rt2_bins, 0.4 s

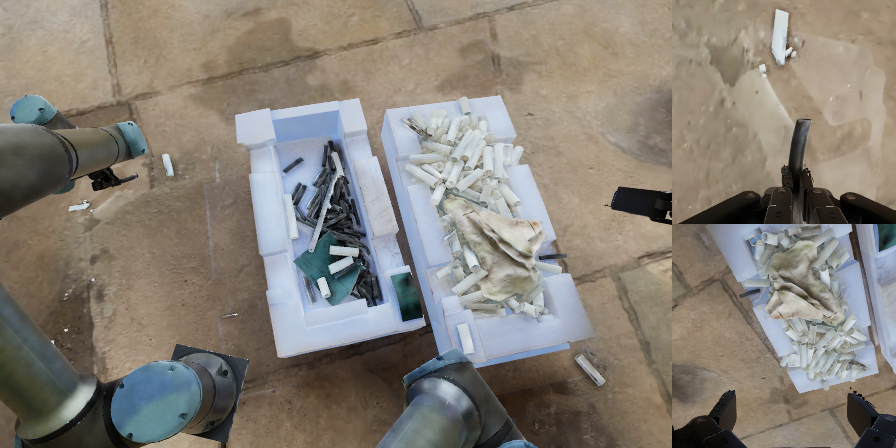R 374 -339 594, 48 1 -88, 1 100 2, 88. L 453 711 78, 0 0 -100, 90 43 0, 8. Camera 107 15 1056, 33 7 -94, 20 -98 0

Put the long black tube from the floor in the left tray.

0 128 128 128 128 128 128 0 146 63 179 128 128 171 254
